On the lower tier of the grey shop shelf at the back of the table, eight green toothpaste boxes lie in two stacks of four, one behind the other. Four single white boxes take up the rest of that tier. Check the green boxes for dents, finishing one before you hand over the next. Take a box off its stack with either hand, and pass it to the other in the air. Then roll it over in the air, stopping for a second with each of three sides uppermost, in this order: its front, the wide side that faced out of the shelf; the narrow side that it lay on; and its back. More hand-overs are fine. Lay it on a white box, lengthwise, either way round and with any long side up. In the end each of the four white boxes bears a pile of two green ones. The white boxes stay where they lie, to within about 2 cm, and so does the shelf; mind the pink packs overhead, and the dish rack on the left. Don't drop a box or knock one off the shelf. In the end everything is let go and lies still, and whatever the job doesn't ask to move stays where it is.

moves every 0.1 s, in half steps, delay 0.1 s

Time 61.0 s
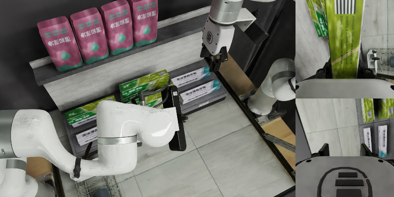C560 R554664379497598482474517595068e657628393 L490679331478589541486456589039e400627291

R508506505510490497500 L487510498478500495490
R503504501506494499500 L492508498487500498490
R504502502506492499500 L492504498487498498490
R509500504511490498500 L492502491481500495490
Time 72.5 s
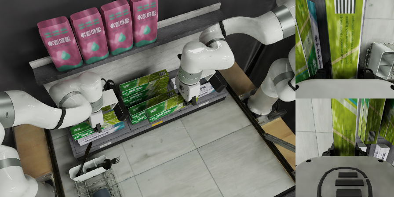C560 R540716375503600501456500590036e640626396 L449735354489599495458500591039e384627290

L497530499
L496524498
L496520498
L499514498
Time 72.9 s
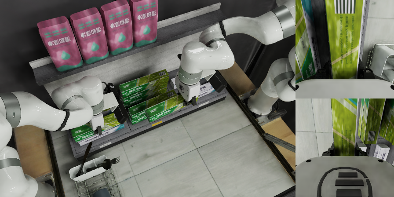C560 R540716375503600501456500590036e640626396 L449740354489599495458500591039e387627292

L499512498
L500506500500500500529
L499502498500500500529
L500500500500500500523
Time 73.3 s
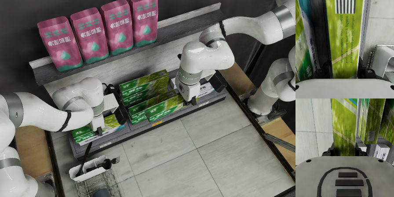C560 R540716375503600501456500590036e640626396 L449741354489599494458500591052e387627292

L500500500500500500507
hold
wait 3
R500500500496504500490 L500490500
R499500498492506498490 L500478500
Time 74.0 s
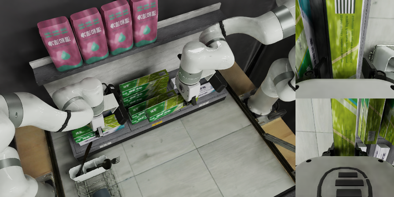C560 R540716374502600500457501590036e640626396 L449740353488599494457500591067e387627292

R501500502486510497490 L501470502
R500500500482514497490 L501470502
R499500503479516496490 L504470502
R499500498475518494490 L504470502
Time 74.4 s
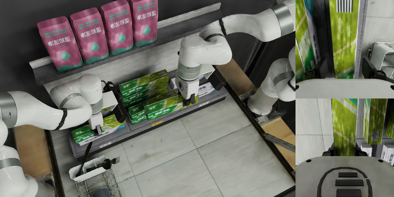C560 R540716374504599486465514592035e640626397 L449735353488599494457500591067e384627290

R496498498475518494490 L505470501
R494496494476518496490 L507470500
R483482480476518496490 L519458500502500499522
R476472468475516494490 L528446500502500499522
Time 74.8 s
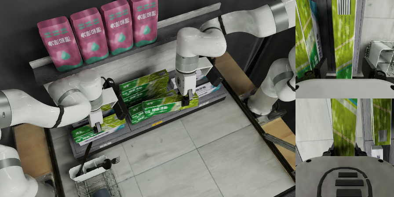C560 R538714371505594467479533592034e639626397 L450728353488599494457500590073e383627289

R472466470476516496490 L540444501513502499516
R477466477476518496490 L546448502524502497500
R483466484475518497490 L552454497531506497500
R488468488476518496490 L553460496537506499500
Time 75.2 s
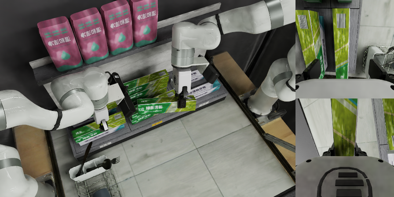C560 R534707365503587451489549587034e636627398 L457719354489599506457489590088e381627287

R490468492476518496490 L555462490537506499500
R489468490476518496490 L554464488537506499500
R490468492476518496490 L555464490538506500500
R492470491475516494490 L555464490538506500500
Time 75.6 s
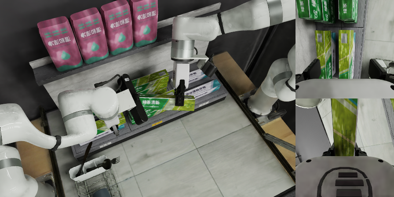C560 R531699361497575434504566575034e637627398 L469710353490592538459462583088e381628285

R492470491475518494490 L556462492537506499500
R490470492476518496490 L555464490535506500500
R492470491476516496490 L555464490535504500500
R492470491475518494490 L555464490538504500500
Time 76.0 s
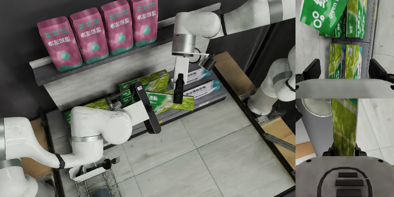C560 R529692359491561422515579560034e639626399 L480701352491578562461440570088e385627284

R492470491475518494490 L557464489538506500500
R494470490476516496490 L557466489535506500500
R494470490476518496490 L555464490535506500500
R492470491475518494490 L557464489536506502500
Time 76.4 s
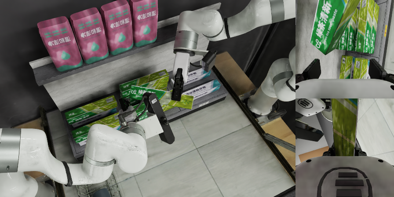C560 R527685356483548414523587544034e641626399 L490694352493560580462425554088e392627285

R494470490475516494490 L558466488536504502500
R494470490475516494490 L558468488535504500500
R494470490475516494490 L558470488535506500485
R493472488476518496490 L557470489535506500485
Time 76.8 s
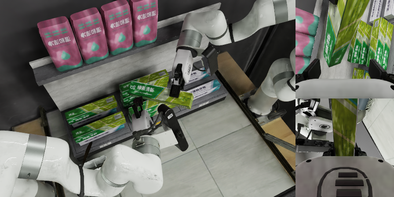C560 R525677354472530409532593520034e645626399 L502684351496531595463411528085e404627290

R497480490478516495490 L543478490535504500488
R502488492478512495490 L530486491535504500500
R499482475484510496490 L528478492530504503500
R496474455491508496490 L531466493525502503500
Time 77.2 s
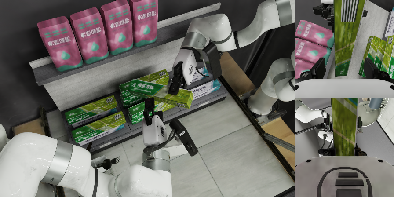C560 R523672352462517409536593502034e648627399 L510678349499506600464407505073e414629293

R501468443 L521464496513502499500
R504470449 L506474499
R502476461 L498474501
R503482470 L498480501
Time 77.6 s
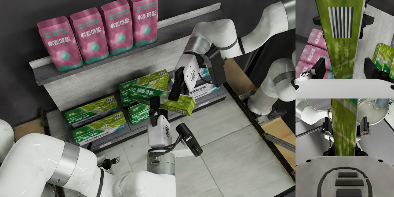C560 R524666341461515409537593500034e651627398 L512672349500500600463407500073e416630293

R502492487 L498490501500498500460
R501496495 L498496501500498500460
L500500500500500500464
L500502500500500500482
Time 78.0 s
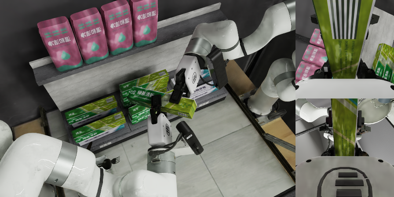C560 R524665340461515409537593500035e651627398 L512670349499500600463407499041e415630293

L500502500500500500488
L500502500500500500488
L500502500500500500488
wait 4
R501500502500500500540
R501500502500500500540
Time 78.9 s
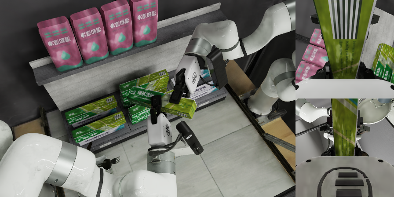C560 R524665340461515409537593500038e651627398 L512670349499500600463407499039e415630293

R506498513500500500538
R509498523500500500519
R510498529500500500508
R512500528
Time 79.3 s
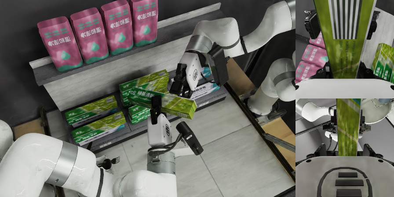C560 R525664343462515409536593500080e653627398 L512671349499500600464407499039e416630293

R510500529
R510500529
R509500527
R509498527
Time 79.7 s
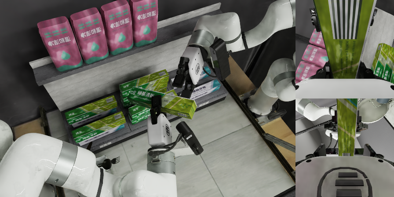C560 R527663348462515409536593500080e655627398 L512671349499500600463407499039e416630293

R507506524504502502492 L500498500500500512490
R505514523508502505492 L500498500499500522490
R504520521511500507494 L500500500499500533490
R503518524514502512500 L500500500499500545490
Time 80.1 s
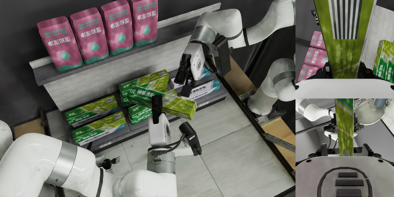C560 R528665353461518410532594505073e657628398 L512670349499500600479402500039e415630293

R503518524517502513500 L500502500500500538490
R504518521520502514500 L500502500499500526490
R504518521521502515500 L500500500500500512490
R505518520521500515500
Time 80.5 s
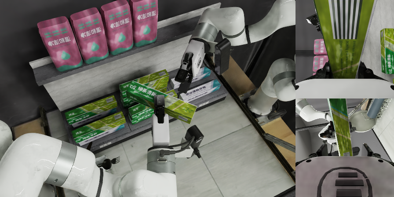C560 R529668358457527414521596519073e659628397 L512670349499500600500400500039e415630293

R504518521520502514500
R504518521520502514500
R505518520521500515500
R504518521521502515500
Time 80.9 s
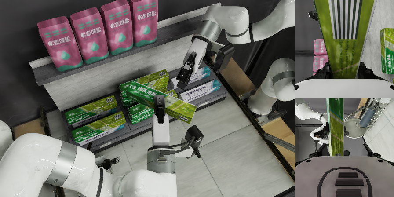C560 R529672363452534419510594534073e663629396 L512670349499500600500400500039e415630293

R504518518520502514500
R506520517520500514500
R505520520520500514500
R504518521520502514500
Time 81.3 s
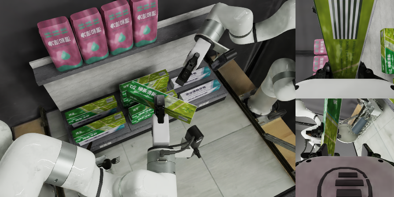C560 R529675367447541425500588548073e666630395 L512670349499500600500400500039e415630293

R504518521518502515500
R505520520517500513500
R506516513514502508500
R504508502508502505500
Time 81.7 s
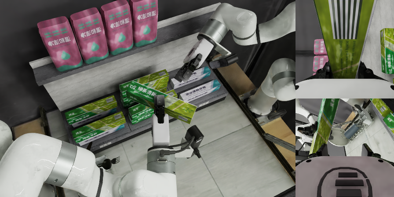C560 R530678371442544432493581559073e669631394 L512670349499500600500400500039e415629293

R503510505508500505494 L491506494489498502490
R503516512508500505494 L483510487477494505490
R504518514511500507495 L481504484470490504490
R503520517515500510500 L481504484466490502490
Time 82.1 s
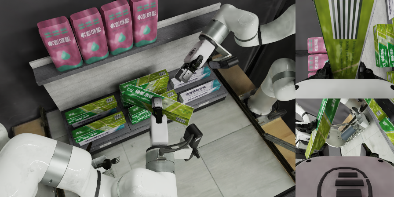C560 R530680373440546435489576564068e671632394 L509673347494515599503401515039e413629292

R504520514519502512500 L481502484466490502490
R504520514520502514500 L481502484464490503490
R506520513520500514500 L482504485464490503490
R504520514520502514500 L480502486466488502490
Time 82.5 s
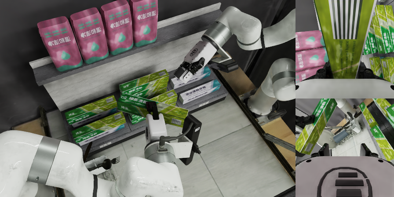C560 R530683377434548442482564574067e673633393 L504676343486540590505409541039e410628291

R504520514520502514500 L480504486464488503490
R505520511520500514500 L482504485464488503490
R506520513520500514500 L482502485464488503490
R506520513519500512500 L483504487464488503490
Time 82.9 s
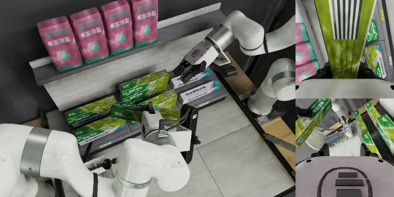C560 R530685380427548451476549584067e676635392 L499678339477562574504424565039e410628292

R506520513519502512500 L481506488464488503490
R503520512520502514500 L480508486465488505490
R505520511520500514500 L483506487467488504490
R505520511517500513500 L486506488467490504490
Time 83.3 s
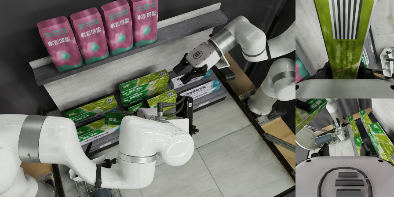C560 R530688384422546459472534590067e678636392 L495680335468578553500444583039e411628294

R504514507511500507500 L490502495479494501490
R504514507510500505500 L491502496482494501490
R503512510512500509500 L488504488476492503490
R502514508511502507500 L489504493478492502490
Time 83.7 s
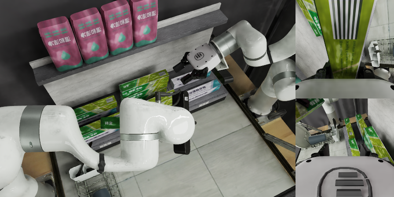C560 R531690385419545462471524592067e678636393 L492681333464585539497457590039e412629295

R502510508511502507500 L489502493479494501490
R502508508511500507500 L490500492480494503490
R503506510510500505500 L491498496483494503490
R503504510509500506500 L492498495485494502490
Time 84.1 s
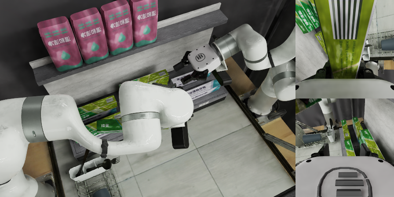C560 R531691387416542467470515594067e678636392 L489681331461589524494471596039e413629297

R501504506505500504500 L495498496488496500490
R504494518510502505500 L489488490479494501490
R504482530516502511500 L477478481468490505490
R504486521512500509500 L486482492470488504490
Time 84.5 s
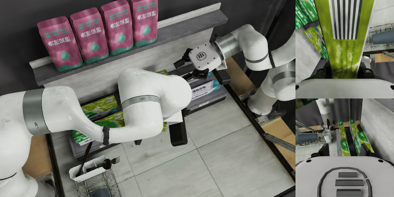C560 R531690390413540470470506595067e679637391 L486680328458590509490486598039e415630299

R502496511508500505500 L497492499473490502490
R503500505 L501498502487496501490
R502502503 L503500505
R501504502
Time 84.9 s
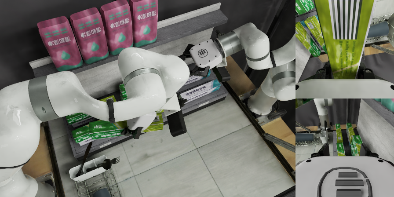C560 R531688392412538472470500595067e681638390 L485678327456590494485499599039e418631303

R501504502
R501504502
R501504502
R500504500
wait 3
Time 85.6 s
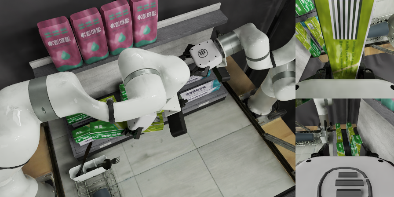C560 R531688392412538472470500595067e680637389 L485678327456590494485499599039e418631303

hold
R502516511e496498493
R507550535502500496500e483494475
R517582562e467490461
R524592574e458486458
R525580569497502499500e455486464
